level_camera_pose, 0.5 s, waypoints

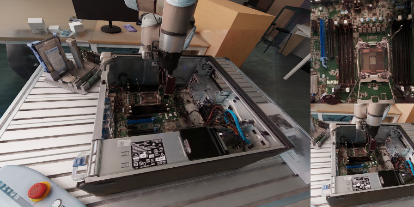R 72 334 365, 1 100 -8, -15 8 99, 87. Camera 410, 10 75 66, 99 -13 0
R518584341501600492485508599087

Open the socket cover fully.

R519584341502600491485509598087
